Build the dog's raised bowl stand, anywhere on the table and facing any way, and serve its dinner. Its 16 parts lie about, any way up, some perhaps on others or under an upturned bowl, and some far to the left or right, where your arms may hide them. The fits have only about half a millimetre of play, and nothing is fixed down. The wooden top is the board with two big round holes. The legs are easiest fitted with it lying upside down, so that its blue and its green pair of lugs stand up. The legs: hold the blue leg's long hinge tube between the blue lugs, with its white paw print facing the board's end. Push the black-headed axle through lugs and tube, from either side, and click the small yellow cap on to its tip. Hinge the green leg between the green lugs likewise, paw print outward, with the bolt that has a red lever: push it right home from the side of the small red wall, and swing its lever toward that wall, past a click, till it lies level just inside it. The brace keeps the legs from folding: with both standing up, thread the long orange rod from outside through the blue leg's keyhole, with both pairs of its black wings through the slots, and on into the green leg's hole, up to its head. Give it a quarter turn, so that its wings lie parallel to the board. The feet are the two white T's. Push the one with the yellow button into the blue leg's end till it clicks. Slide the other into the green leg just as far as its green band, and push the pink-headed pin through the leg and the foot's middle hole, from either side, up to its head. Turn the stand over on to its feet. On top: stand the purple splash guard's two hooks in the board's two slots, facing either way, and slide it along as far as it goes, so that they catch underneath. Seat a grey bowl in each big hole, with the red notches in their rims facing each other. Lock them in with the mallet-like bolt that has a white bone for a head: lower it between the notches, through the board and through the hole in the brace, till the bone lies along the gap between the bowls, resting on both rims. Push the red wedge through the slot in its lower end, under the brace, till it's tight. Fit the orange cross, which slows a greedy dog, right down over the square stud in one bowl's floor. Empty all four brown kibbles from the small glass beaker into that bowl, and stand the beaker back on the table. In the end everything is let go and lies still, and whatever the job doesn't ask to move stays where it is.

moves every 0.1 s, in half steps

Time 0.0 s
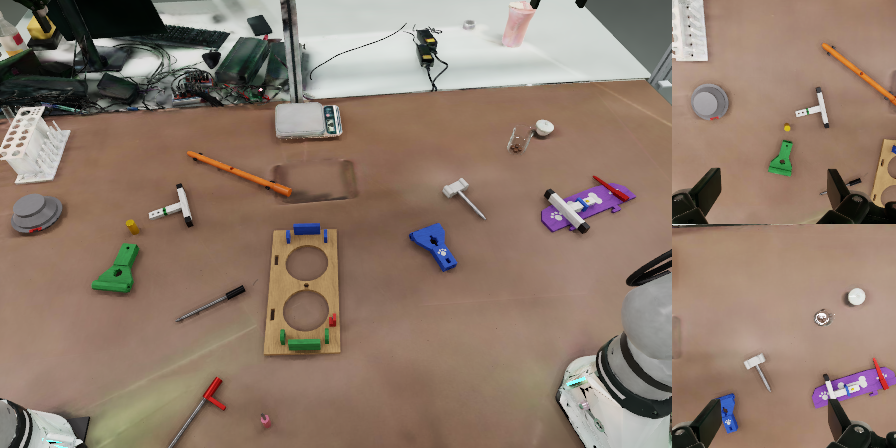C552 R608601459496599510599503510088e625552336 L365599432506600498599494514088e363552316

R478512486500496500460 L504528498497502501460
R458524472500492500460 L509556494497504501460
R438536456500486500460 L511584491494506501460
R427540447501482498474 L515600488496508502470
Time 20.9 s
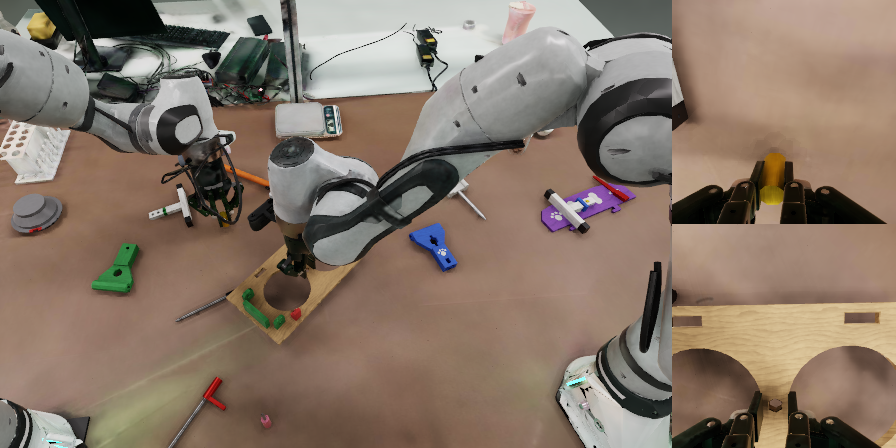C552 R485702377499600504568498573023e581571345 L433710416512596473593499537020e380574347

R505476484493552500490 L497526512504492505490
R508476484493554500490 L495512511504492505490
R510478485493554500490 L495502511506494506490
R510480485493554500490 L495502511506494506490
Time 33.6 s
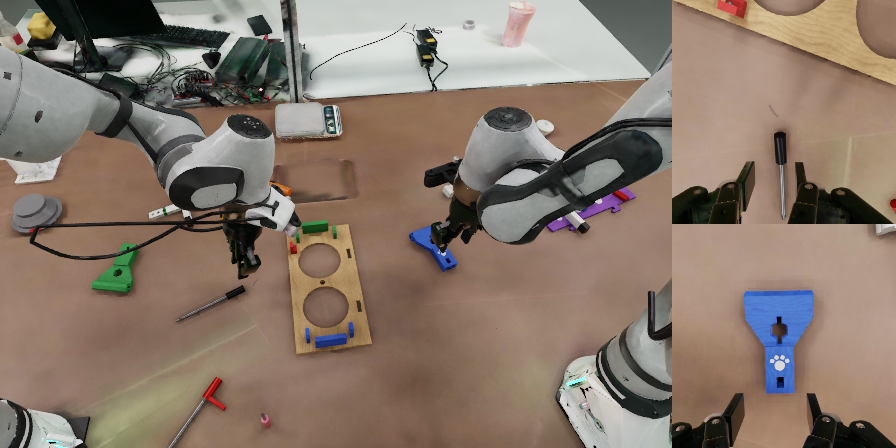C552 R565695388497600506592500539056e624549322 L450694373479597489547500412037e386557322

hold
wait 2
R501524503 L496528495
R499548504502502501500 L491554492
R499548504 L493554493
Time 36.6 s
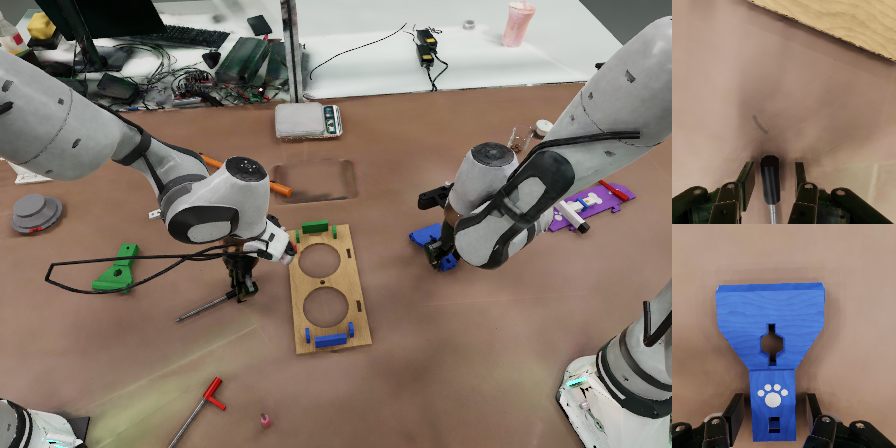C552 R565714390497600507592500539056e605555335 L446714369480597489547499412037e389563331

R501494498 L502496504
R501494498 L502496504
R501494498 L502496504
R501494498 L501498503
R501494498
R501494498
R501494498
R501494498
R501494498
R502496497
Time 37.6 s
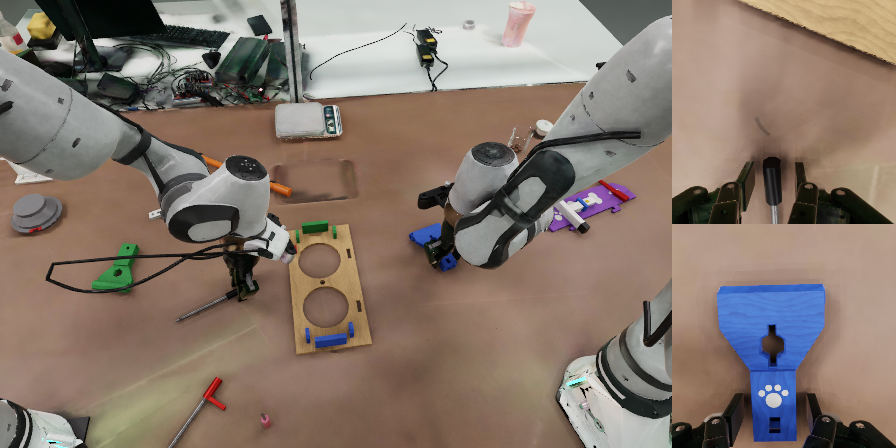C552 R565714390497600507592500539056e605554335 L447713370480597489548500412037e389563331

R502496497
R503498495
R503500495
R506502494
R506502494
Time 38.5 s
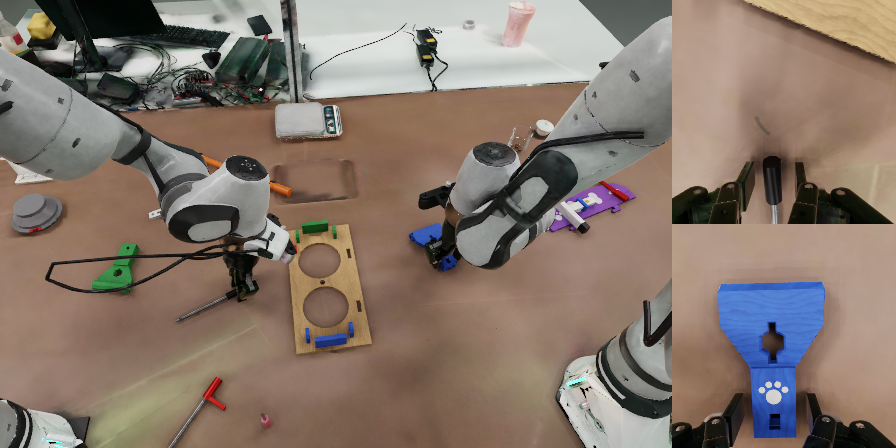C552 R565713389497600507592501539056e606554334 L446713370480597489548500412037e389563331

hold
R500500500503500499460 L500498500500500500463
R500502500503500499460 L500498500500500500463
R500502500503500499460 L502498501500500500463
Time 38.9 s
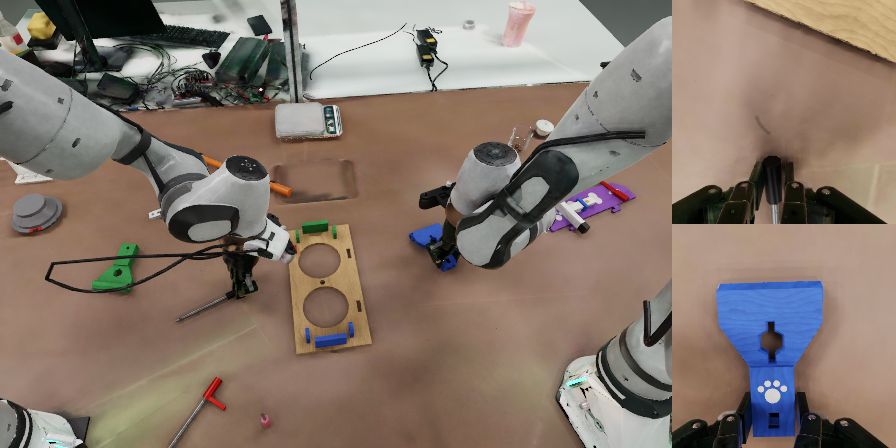C552 R565713389497600507592500538037e606554334 L446713370480597489548500412018e389563331

R499500502503500499461 L502498501500500500480
R497500501503500499466 L502498501500500500486
R497500501502500501466 L502498501500500500486
R497500501502502501466 L500500500500500500486
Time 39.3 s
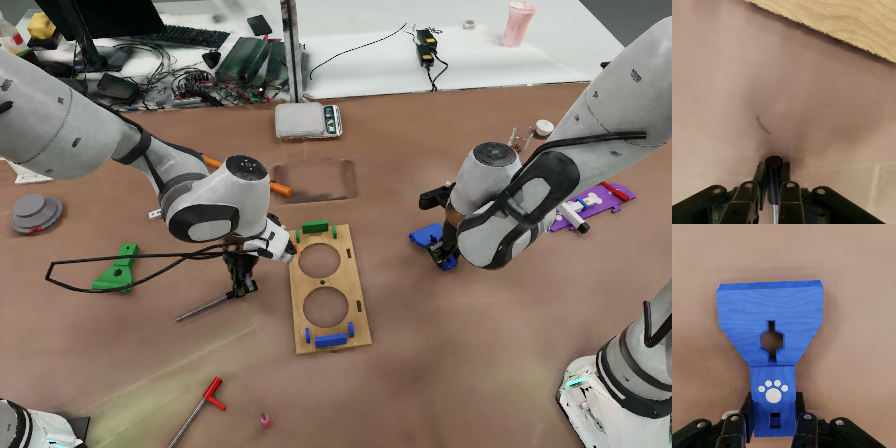C552 R566713389497600507592500539034e606554334 L446713370480597489548500412015e389563331

L501500498
hold
hold
hold
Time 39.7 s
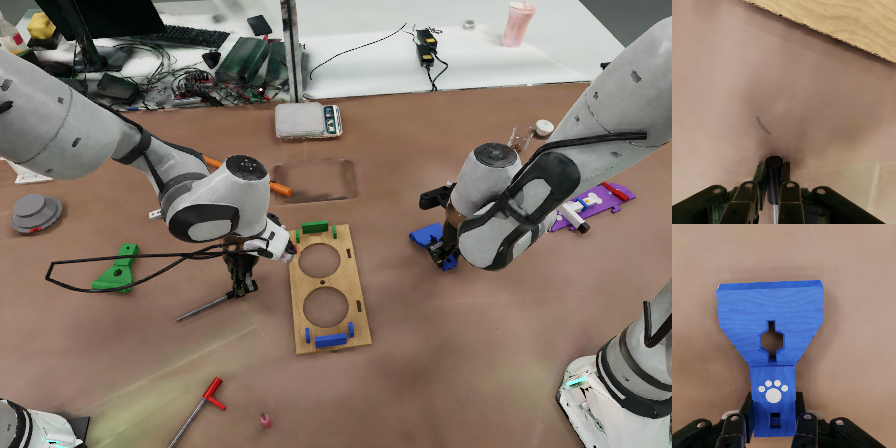C552 R566713389497600508592500538034e606554334 L446713370480597489548500412015e389563331

hold
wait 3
R498472499 L500472500
R498444499 L500444500
R493420493502490489490 L500430500499484502490
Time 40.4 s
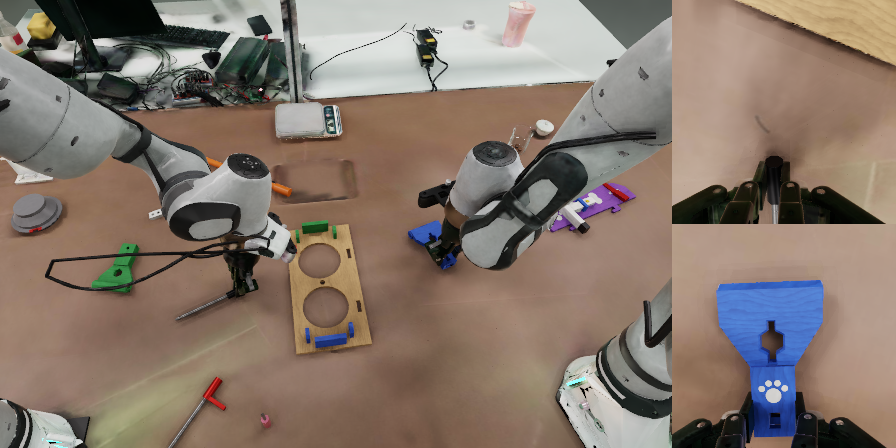C552 R565711389497600509592499540034e608553332 L447711370479597488548500412015e388562330

R490404486504480479490 L497422498499470502490
R477408477508472469490 L494430491498458503490
R465418477510468466490 L494442484499450504490
R456438476511466462490 L494456477497446505490
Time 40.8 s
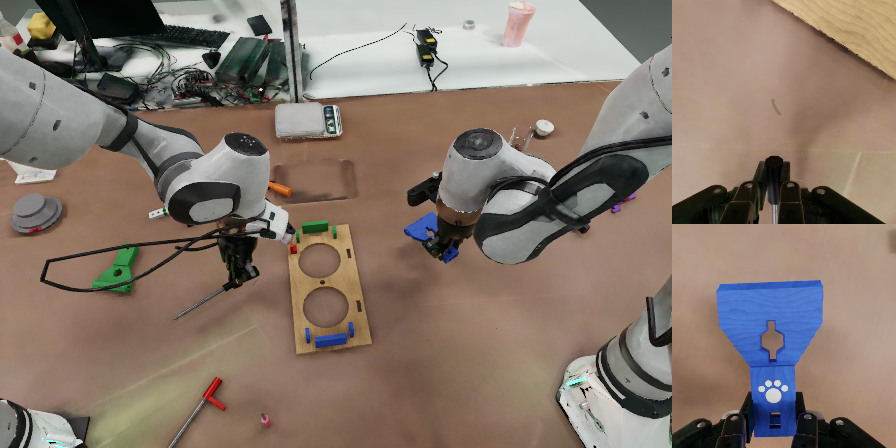C552 R562698385508599514584485552034e618550324 L446703370479597484564501423015e386559326

R452452478510466459490 L495466471497444505490
R451464480511466457490 L495472468497444505490
R451470484513464456490 L494476470498444503490
R449474486513464456490 L492478468498444503490
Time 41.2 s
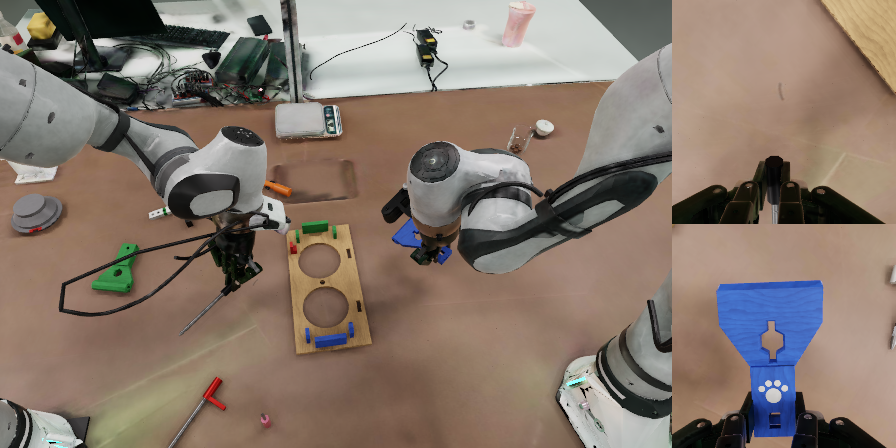C552 R556691380523594524569467564034e617549321 L446700366481596477582503442015e386558324

R449480486513464456490 L489478469498444503490
R448486487513466456490 L486482467497444505490
R447490486511466454490 L483484467497442505490
R445494485511466454490 L482486466497442505490
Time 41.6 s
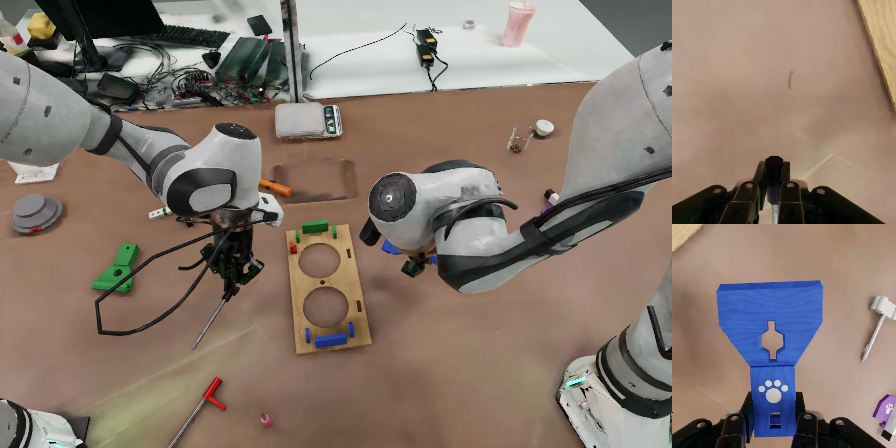C552 R550686376535586536549450572034e611550320 L446699363485594471594505466015e385557323

R445494485512464453490 L482486466498442503490
R444496482510464452490 L480486468499444504490
R446496481509462451490 L480488468499444504490
R446494481509462451490 L481488471499442504490
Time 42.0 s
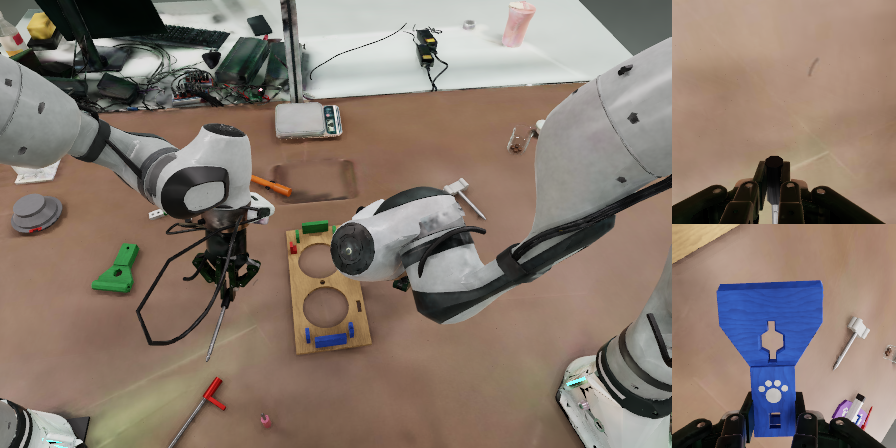C552 R544683373543575550525437573034e602553320 L445699359490593465599508492015e384556322

R446494481507462449490 L483490472501442503490
R447494479507462449490 L485492476502442504490
R448496477507462449490 L485494476502442504490
R449496476508462448490 L487494477502442504490
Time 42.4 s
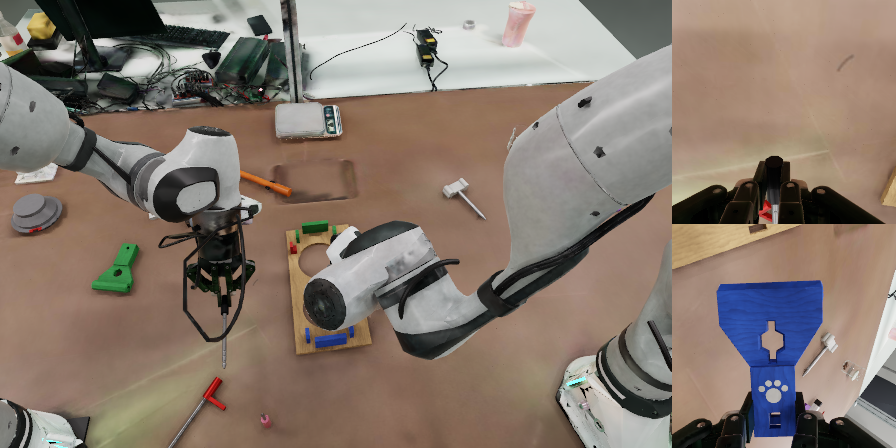C552 R538679370545562564498429570034e594556318 L444698355496592461597512519015e383555319

R449496476508464448490 L487494477502442504490
R448498473508464448490 L485496478505440503490
R447498472509464446490 L484496477505440503490
R448498470509464446490 L483496479504440505490
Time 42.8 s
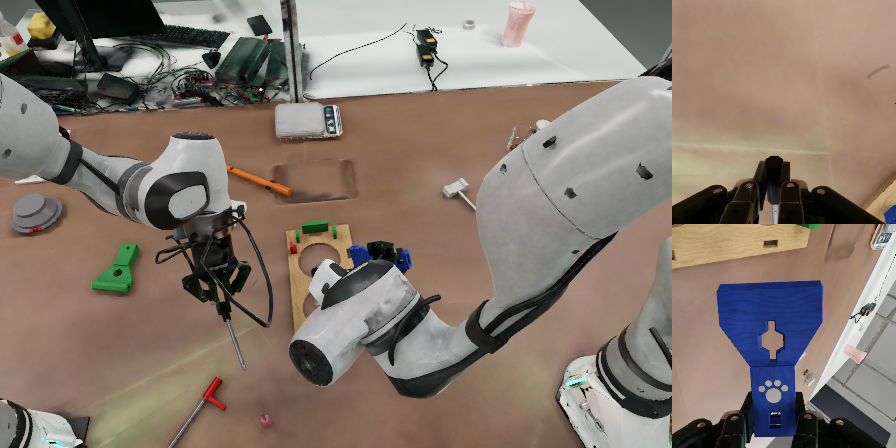C552 R531676366543548577471427562034e587559316 L444699351503592460588516544015e382554317

R451498470509466446490 L481494478504442505490
R451500470509466446490 L482494481504442505490
R451498470509466446490 L482494481504440505490
R449498469510466444490 L482496481504440505490
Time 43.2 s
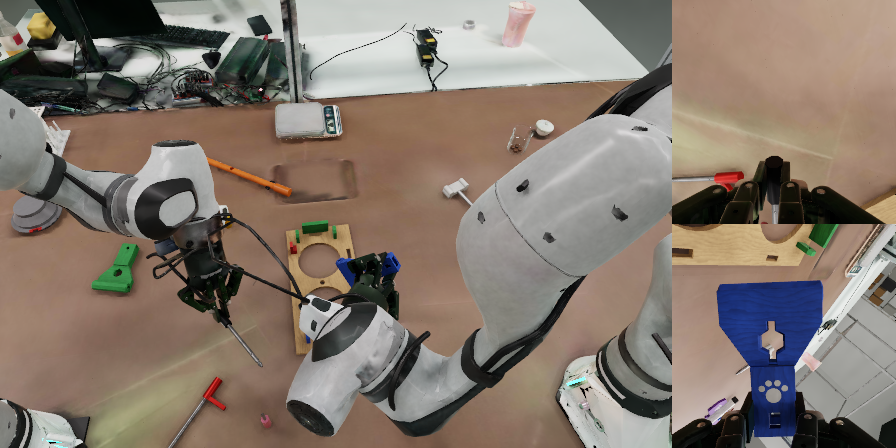C552 R525673362535534587446431549034e581563313 L443700347511591460572521566015e381552313

R450498467510466444490 L480496480504440505490
R451500465512468446490 L480496480506440506490
R452500464512468446490 L481496478506442506490
R450500462512468446490 L484496477506442506490
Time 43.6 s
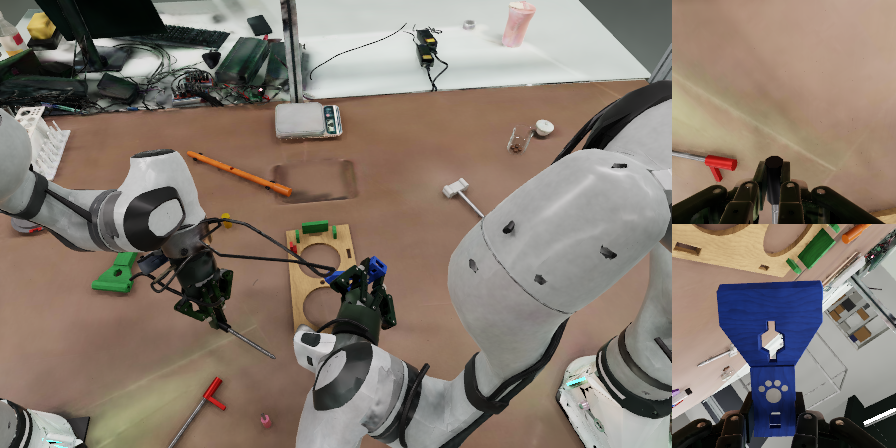C552 R517670358523522595426441531034e577566309 L442700344518591462551524583015e380551309

R449500461513468444490 L485496476506442506490
R447500460515470445490 L486498474504442508490
R447500460515470445490 L486500474506442509490
R445502459516470446490 L488502475506442509490
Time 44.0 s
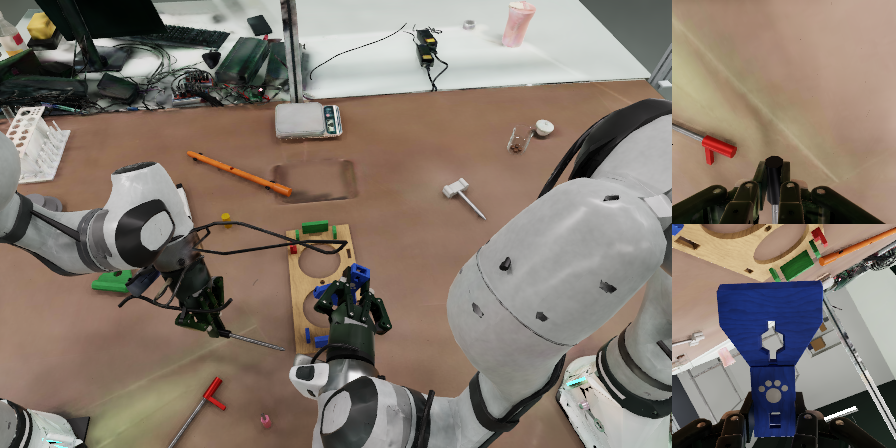C552 R510668353510512599413454514034e575568306 L442701341523591466529527592015e380550305

R444504458516470446490 L489506473506442509490
R447514457515472448490 L492510480506444509490
R453522459516476451490 L494510487506450506490
R463526466514480457490 L494510494506456506490
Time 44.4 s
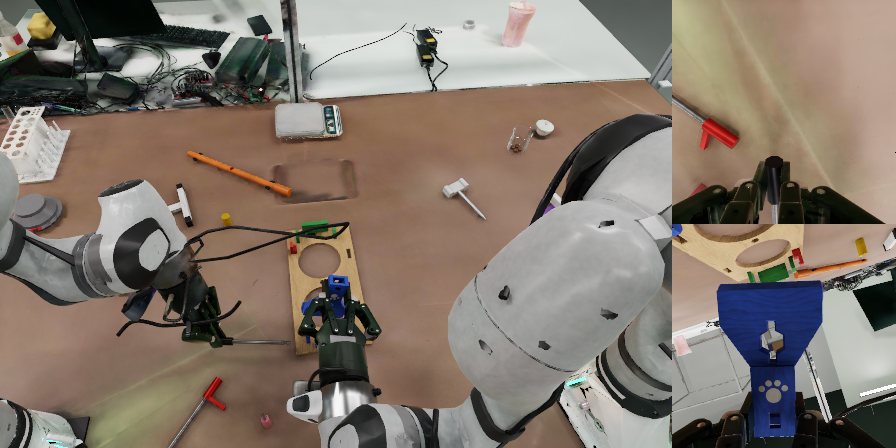C552 R500666347492505600404472493034e574570304 L443704336528592472501529596015e380549303

R478536478512488464490 L497512501507468504490
R493544488509496472490 L499514504507478504490
R502546497507500478490 L501516506506486502490
R503546499508502481490 L504518505504488501490
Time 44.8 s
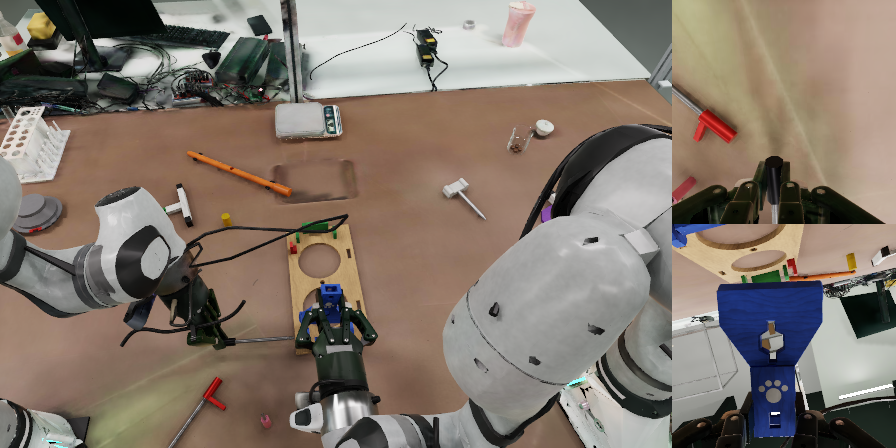C552 R498669345486503599403479487034e572571303 L444705336529593476492528596015e381550303

R503544499507504483490 L504520505504490501490
R503542499505504484490 L507520507504492501490
R503540499505504484490 L511520509504492501490
R501536498504504486490 L513518509503492499490
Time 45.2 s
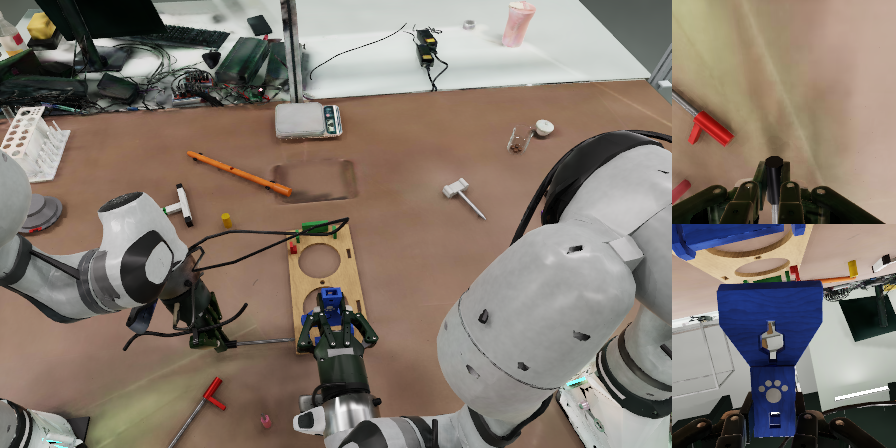C552 R498672345486503599403481486034e570573303 L444707336529593476491527596015e382550305

R501532498506506487490 L511514509503492499490
R501528498505506489490 L506510509503492499490
R501526498505506489490 L503506509504494501490
R501524498505506489490 L503504509504494501490
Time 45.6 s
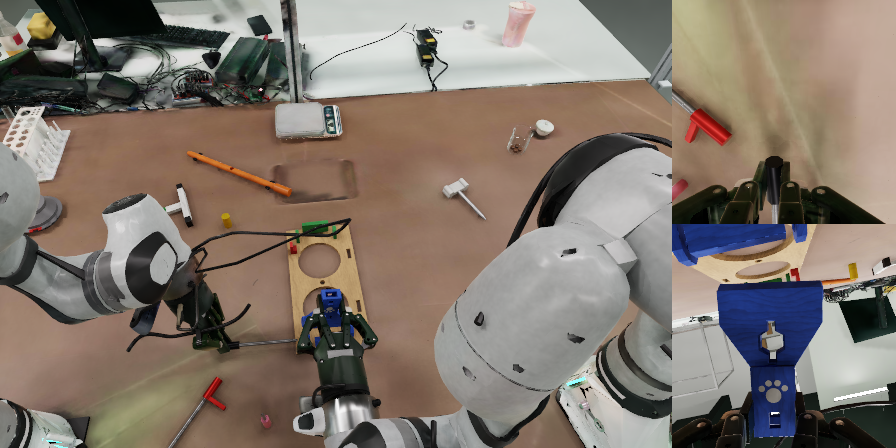C552 R498673345486503599403481486034e569574302 L445708336529593476491528596015e383551307

R503524499505506489490 L503502509504494501490
R503522499505506489490 L503502507503494499490
R503518499504504491490 L499502504
R501510498502504494490 L498502503
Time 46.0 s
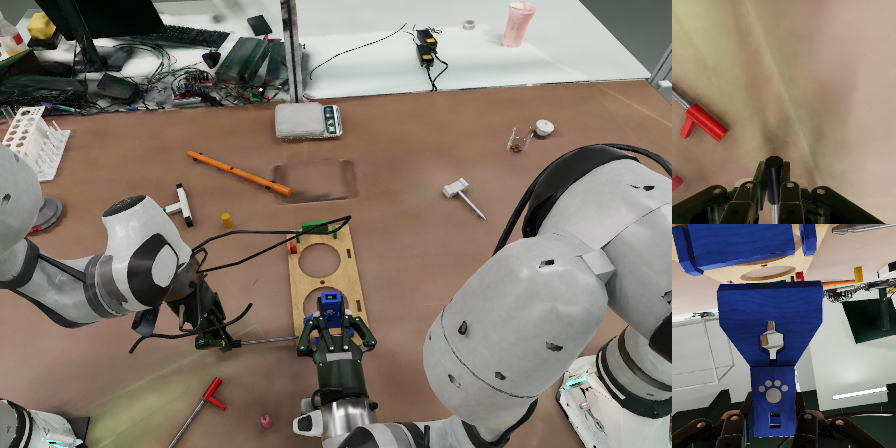C552 R498676345487501599402485487034e567577302 L446708337530593478488526596015e384551307

L495502504
R503494499 L496502502
R504492501
R507494500
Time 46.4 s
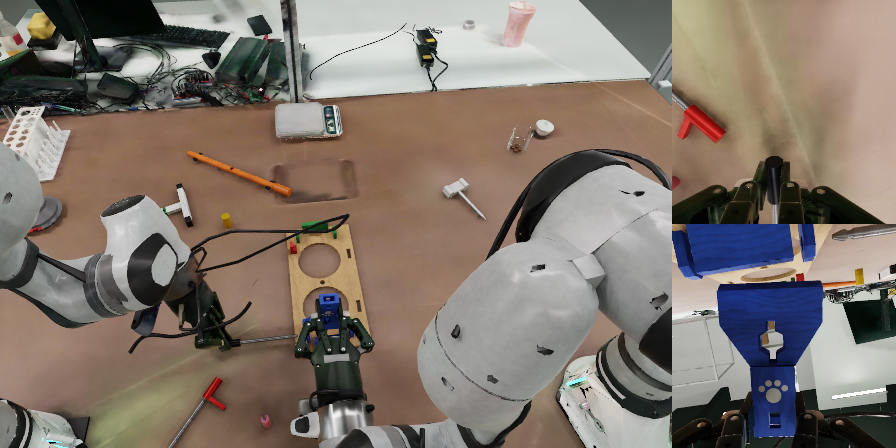C552 R497677345488501599402486488034e566578302 L446709337530593478487526596015e384551307

R509494501
R509494501
R509494501
R507494500
R507496500
R504498501
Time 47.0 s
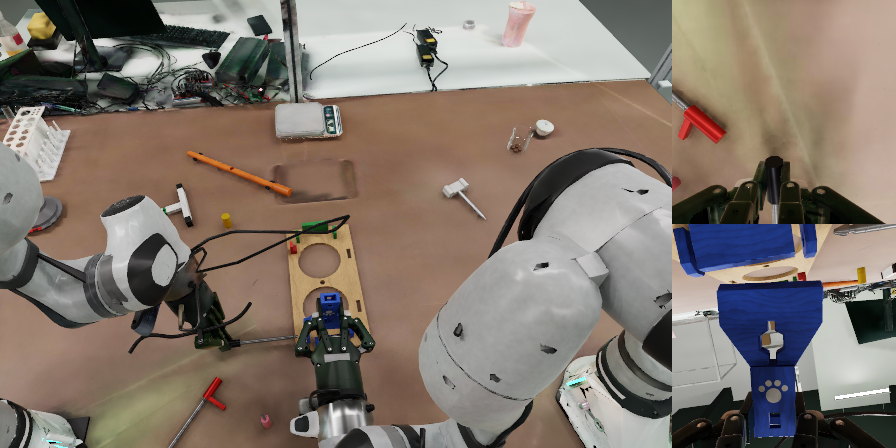C552 R497676345489501599402486489034e566578302 L446709337530593478488526596015e384551307

R504500501
R504502501
R504502501
hold
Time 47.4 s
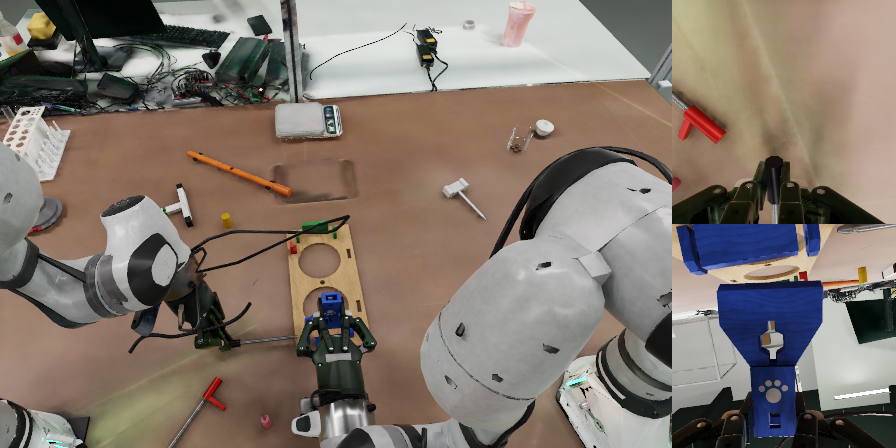C552 R498676345489501599402486489034e566577302 L446709337530593478488526596015e384551307

hold
hold
hold
hold
hold
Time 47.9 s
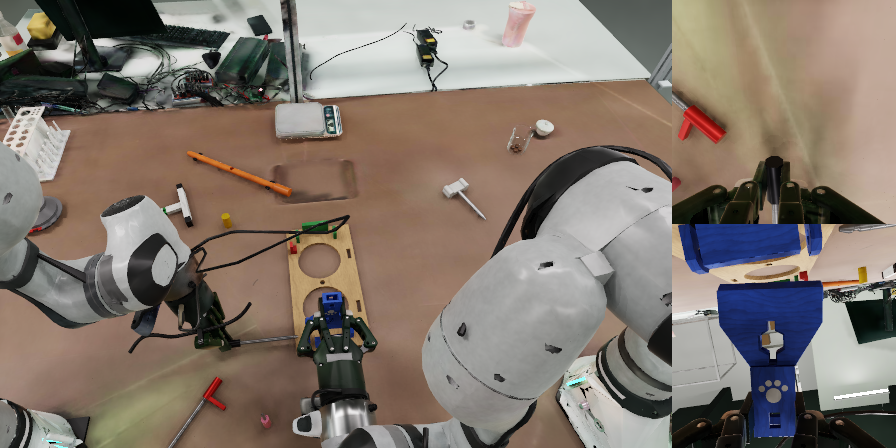C552 R498676345488501599402486489034e567577302 L446709337530593478488526596015e384551307

hold
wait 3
R501510503501496503490
R504520505501494503490
R504526505501494503490
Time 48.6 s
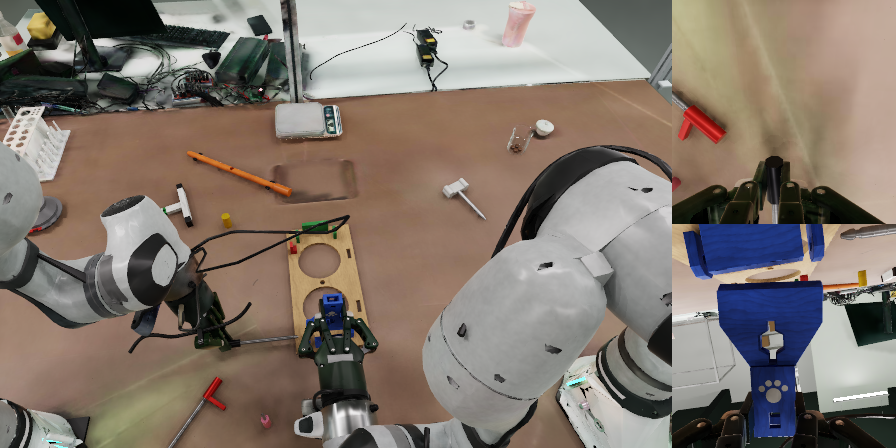C552 R499677344488502599402487488034e567577302 L446709337530593478488526596015e384551307

R501528506502496504490
R497522505502496504490
R492520504502496504490
R495518504502496504490
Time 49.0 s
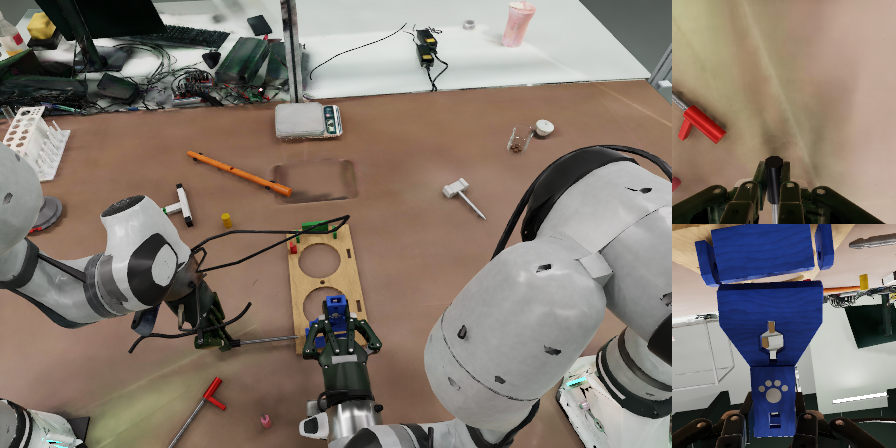C552 R500679345487503599402487488034e567577302 L446709337530593478488526596015e384551307

R498518506504498505490
R501516506
R503514507503498502490
R506514506
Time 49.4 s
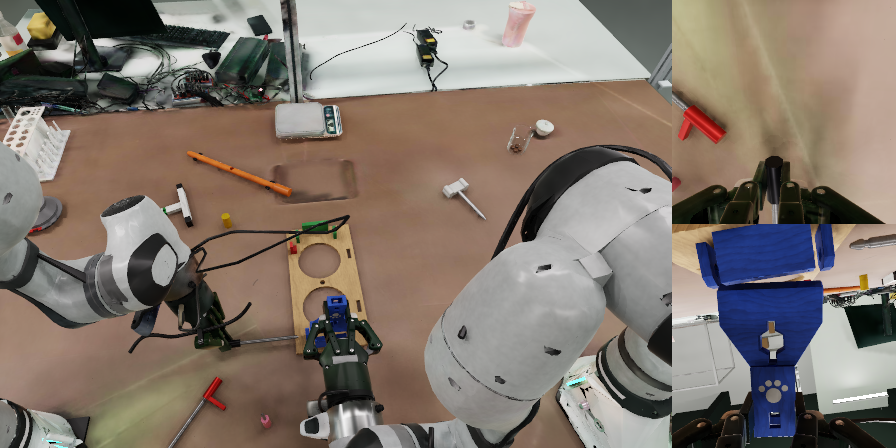C552 R500679345487503599402486488034e567577302 L446709337530593478488526596015e384551307

R506514506504498501490
R503516507505498496490
R499516504506498492490
R495518504506498487490
R491520503507498483490
R487524501506498480490
R483528501507498478490
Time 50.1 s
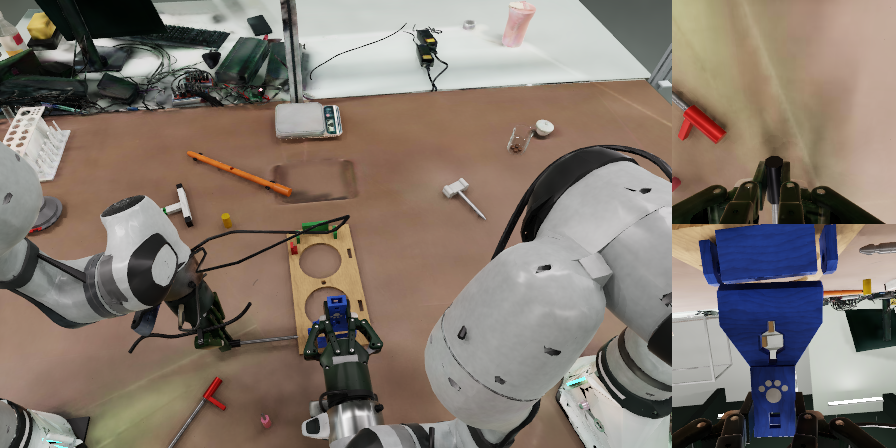C552 R501679345487503599401493488034e567577302 L446709337530593478488526596015e384551307

R483528501505498484490
R482532498505498489490
R482536495504498493490
R480536494504498493490
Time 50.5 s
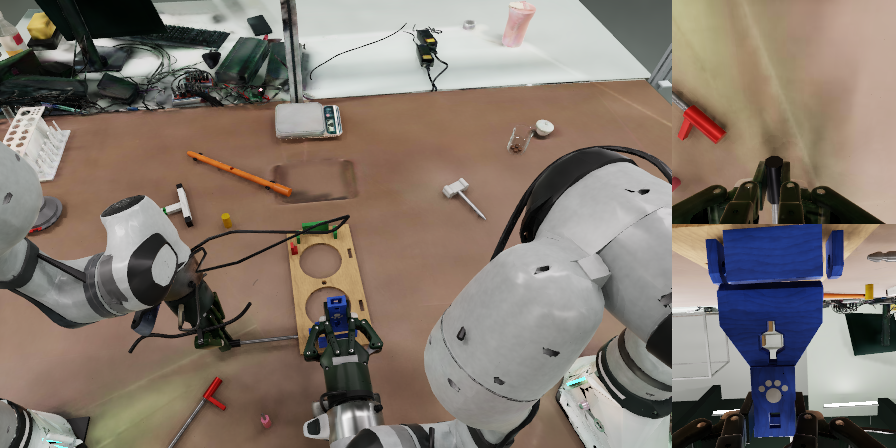C552 R501679345487502599401497487034e566577302 L446709337530593478488526596015e384551307

R480540494505498496490
R481544492505498496490
R481544492505498496490
R481544492
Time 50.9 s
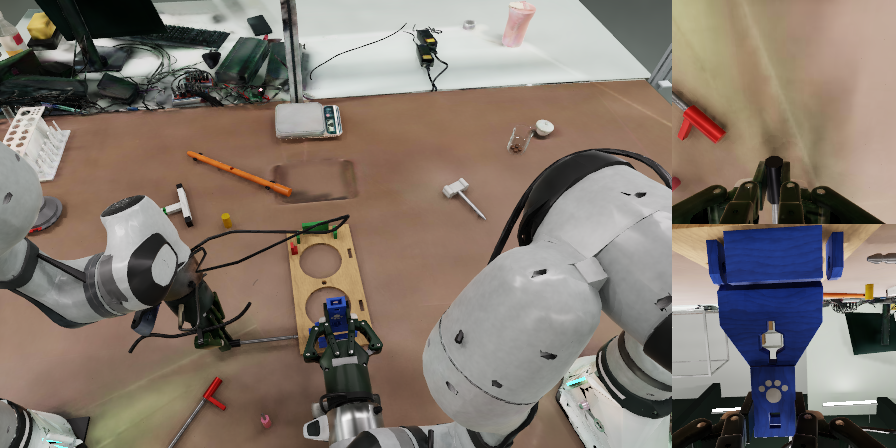C552 R500680344487502599401497487034e566578302 L446709337530593478488526596015e384551307

R480544494
R480544494
R481544497
R481544497
R481544497
R481544497
R481544497
R481544497
R485526497
R489510498501500498490
R494492498
R498474499500500500490
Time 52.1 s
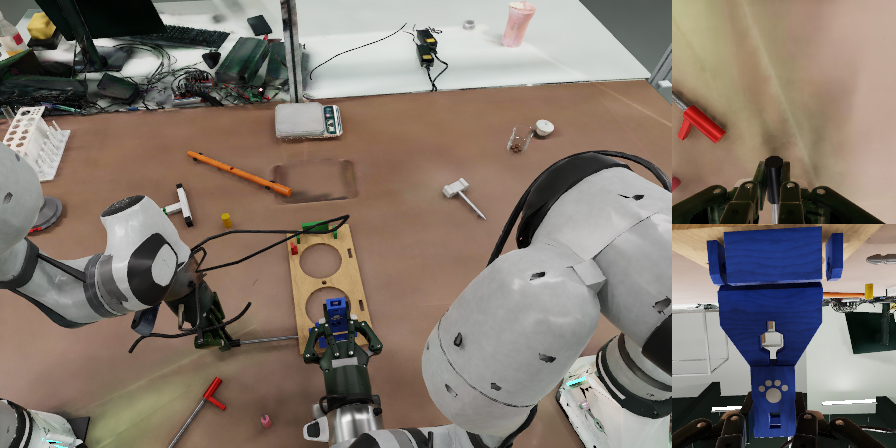C552 R500679344487501599401497487034e566578301 L446709337530593478488526596015e384551307

R499476504497496512490
R501480513493492524490
R503488514493492524490
R503494514497492519490
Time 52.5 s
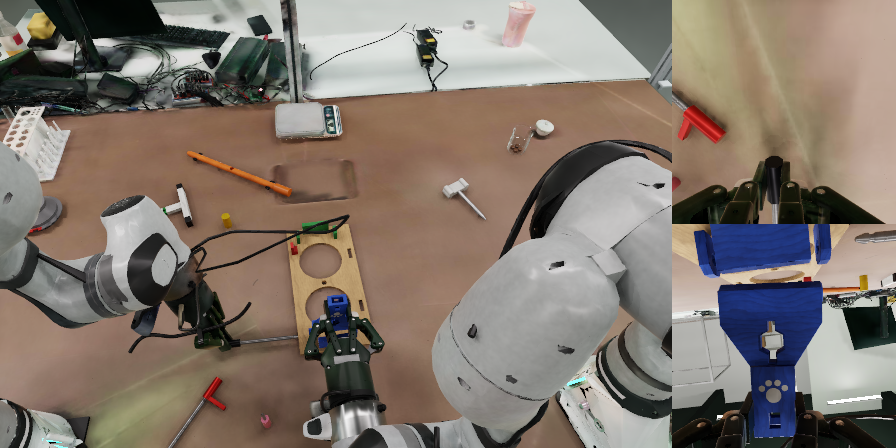C552 R501677344486503599402489486034e568575302 L446709337530593478488526596015e384551307

R498498511499494512490
R493500507500494507490
R488502507501494506490
R488502507501494506490
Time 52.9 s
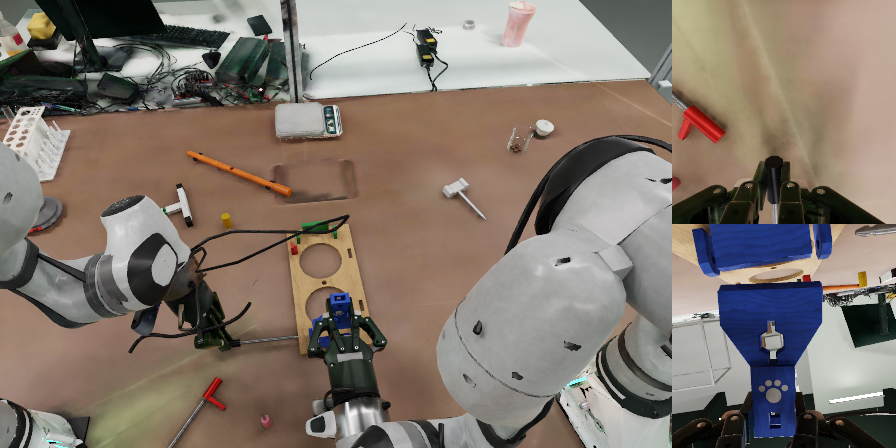C552 R502676345485503599402486485034e569574302 L446709337530593478488526596015e384551307

R489500505499496504490
R492502504
R494502501
hold
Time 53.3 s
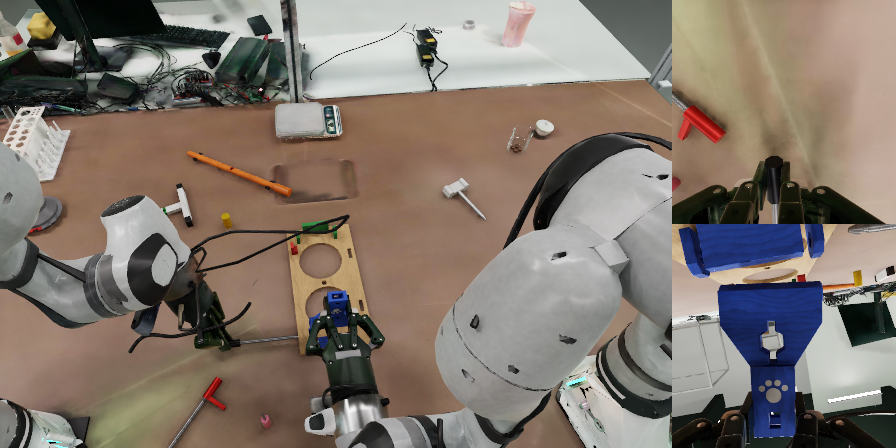C552 R500677346484503599402485484034e569574303 L446709337530593478488526596015e384551307

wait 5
R501508498
R499516497
R499522497
R499528497
R501528498
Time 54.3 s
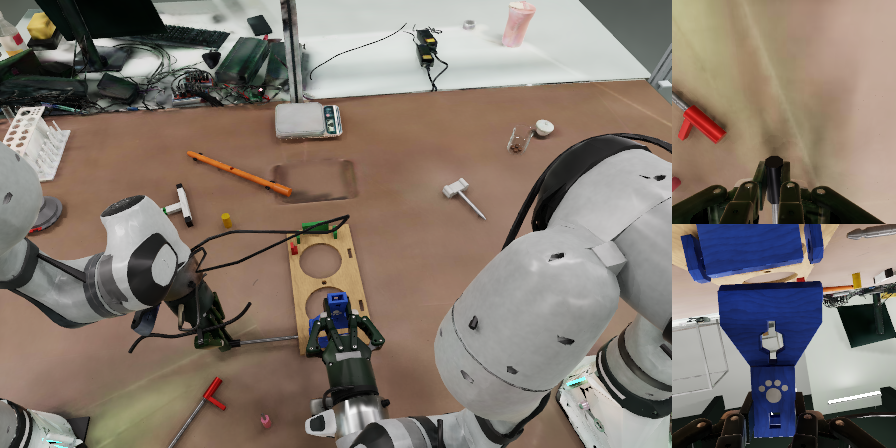C552 R501678345483503599403485484034e569575303 L446709337530593478488526596015e384551307

R501526498
R503520499
R503516499
R506512499
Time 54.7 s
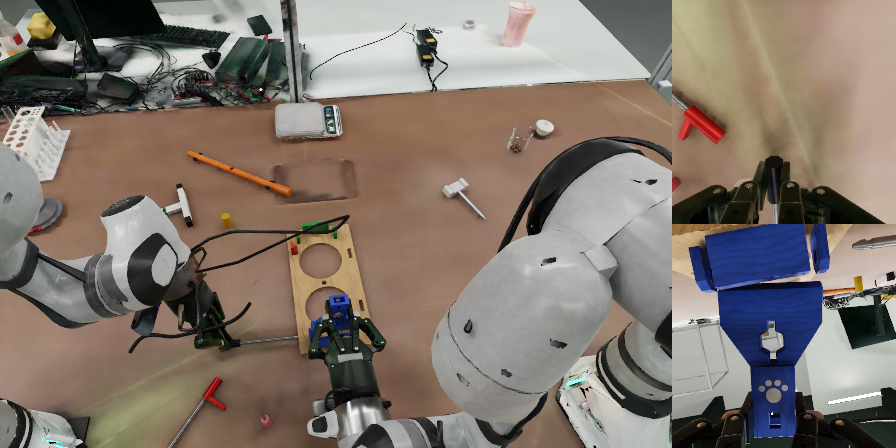C552 R501680345483503599403485484034e568575303 L446709337530593478488526596015e384551307

R507510500502500497490
R510510499
R512508501
R506508499503500492490
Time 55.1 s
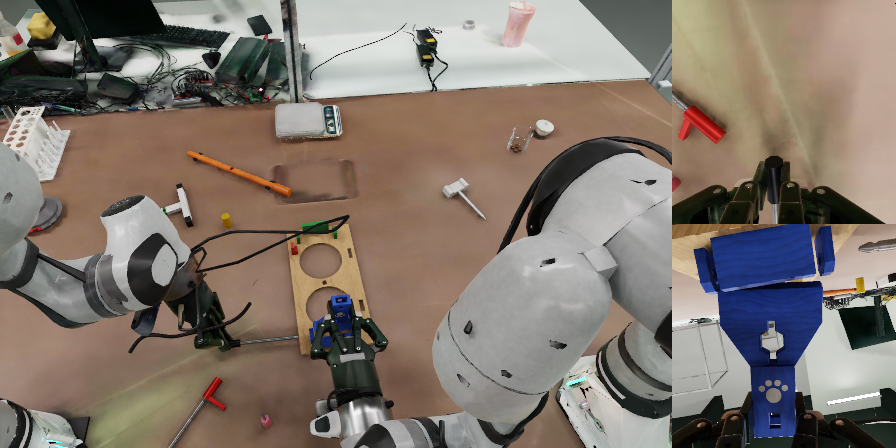C552 R502680346483503599402485484034e568575303 L446709337530593478488526596015e384551307

R498506499504500491490
R495508497505500484490
R491510496506500480490
R487514494505500477490
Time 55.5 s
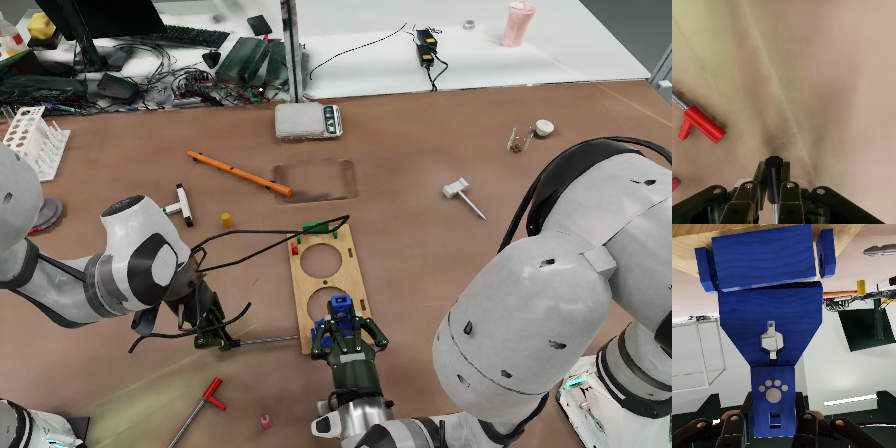C552 R502680345483503598402489483034e568576303 L446709337530593478488526596015e384551307

R483518493505502477490
R484524492505502482490
R483528489504502486490
R483526489503502488490
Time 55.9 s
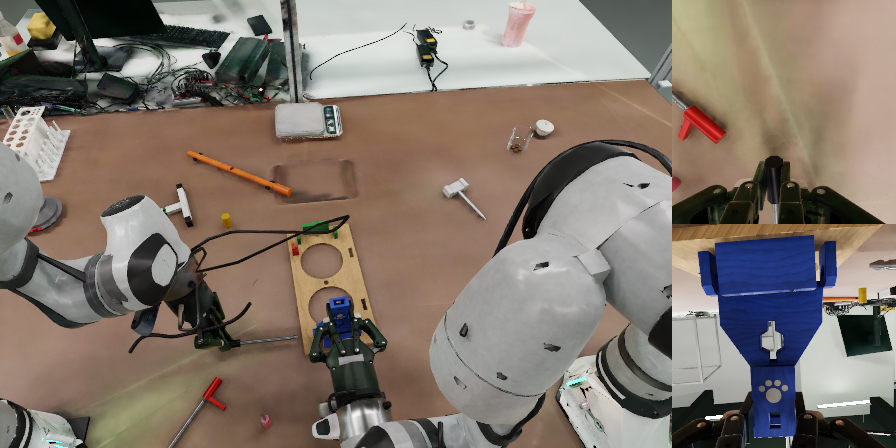C552 R502681345482503598402495483034e567576303 L446709337530593478488526596015e384551307

R484524487504502491490
R486520488503502492490
R485516490504502493490
R485514490504502493490
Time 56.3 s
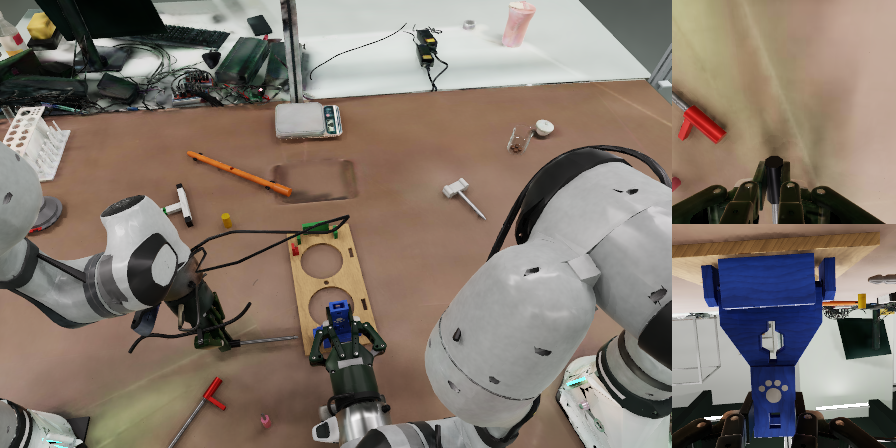C552 R501684345482504598402496483034e566578303 L446709337530593478488526596015e384551307

R487510491504502493490
R487508491504502493490
R487508491504502493490
R487506491504502493490
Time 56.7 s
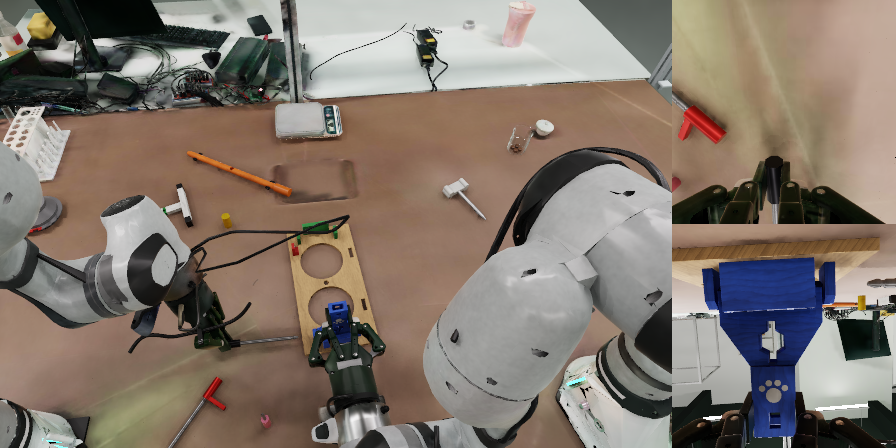C552 R501684344482504598402497483034e565578303 L446709337530593478488526596015e384551307

R488506492505502496490
R492504494
R497502498
hold
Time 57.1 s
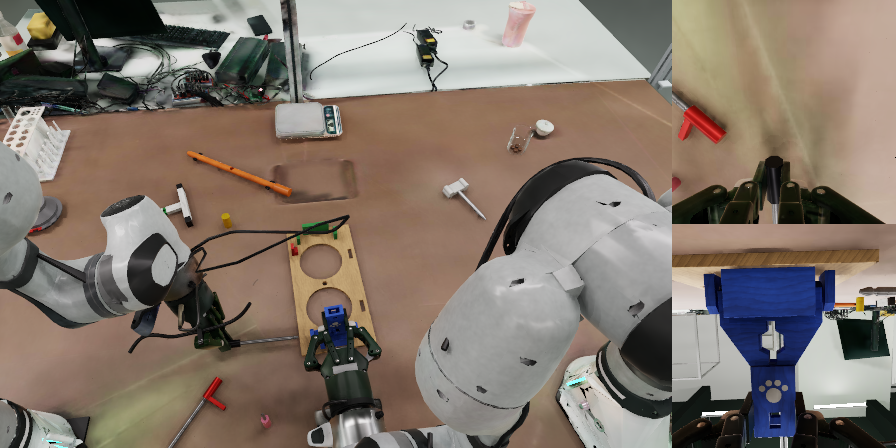C552 R499686343483502599401499483034e563581302 L446709337530593478488526596015e384551307

R502498501
R502494504
R502494504
R505494503
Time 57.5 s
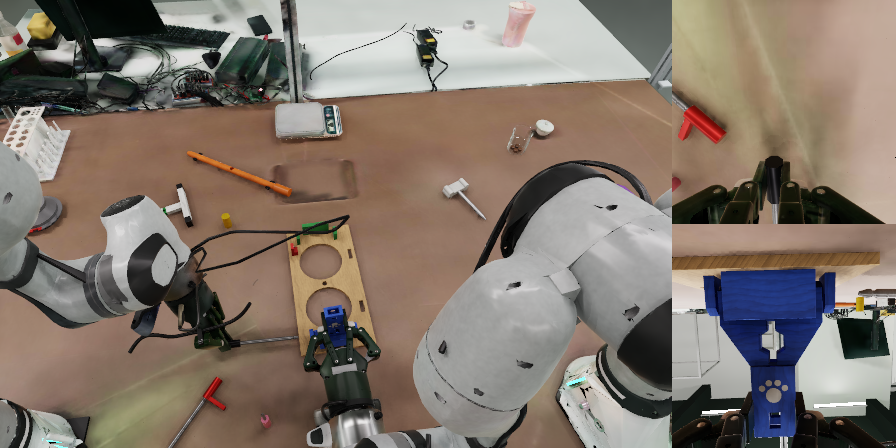C552 R499686343483502599401499483034e563582302 L446709337530593478488526596015e384551307

R503494502
R504494501
R504494501
R504494501
R504494501
R504494501
R504496501
R504496501
R506498502
